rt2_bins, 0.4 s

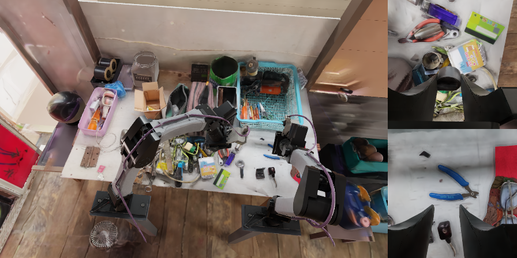R 299 -350 102, 63 -7 -77, -9 -100 2, 37. L 256 -62 153, -3 -40 -92, -100 5 1, 33. Camera -179 7 1031, 50 3 -86, 9 -100 2

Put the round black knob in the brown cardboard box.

0 144 184 123 124 115 98 144 171 200 153 125 128 145 255
